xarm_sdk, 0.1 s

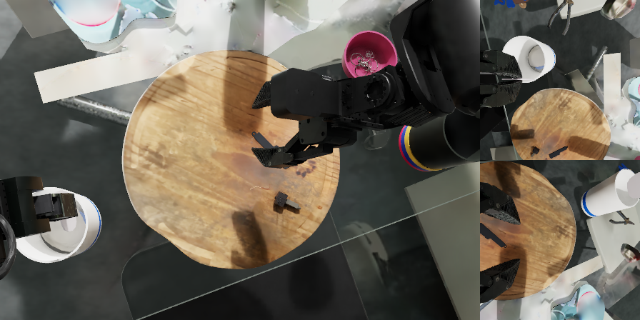R 291 -26 155, 18 46 -87, 94 -33 2, 59. L 260 258 220, -2 -20 -98, -11 -97 20, 2. Camera 203 141 867, 7 -18 -98, -32 -94 15
right.set_servo_cartesian([290.7, -26.0, 154.7, 178.8, -29.2, 71.0])
right.set_gripper_position(526)
left.set_servo_cartesian([260.0, 257.6, 219.6, 168.3, -0.4, -6.5])
left.set_gripper_position(20)

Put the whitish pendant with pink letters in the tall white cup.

right.set_servo_cartesian([279.4, -33.8, 143.0, 179.6, -29.4, 65.7])
right.set_gripper_position(471)
left.set_servo_cartesian([249.3, 279.8, 216.1, 173.0, -0.1, -6.1])
left.set_gripper_position(0)
